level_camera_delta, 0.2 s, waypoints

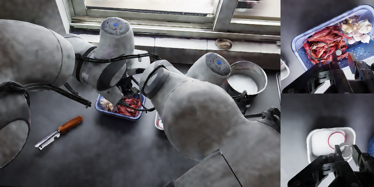R 90 903 415, -26 96 5, -95 -26 16, 25. L -61 888 489, 0 100 -1, -77 0 64, 24. Camera 966, 0 87 49, 100 0 0

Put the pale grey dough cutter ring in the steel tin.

R501502498500500500475 L500500500501501500499
